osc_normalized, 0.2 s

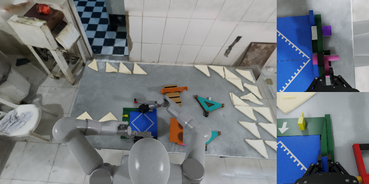R 500 39 27, 3 75 -66, 100 -4 0, 12. L 248 38 53, -1 -39 -92, -100 6 -2, 9. Camera 14 45 1227, 49 -1 -87, -1 -100 0

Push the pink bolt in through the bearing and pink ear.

[0.000, 0.000, 0.000, 0.000, 0.000, 0.000, 1.00, 0.001, 0.038, -0.041, -0.316, 0.008, 0.003, 1.00]
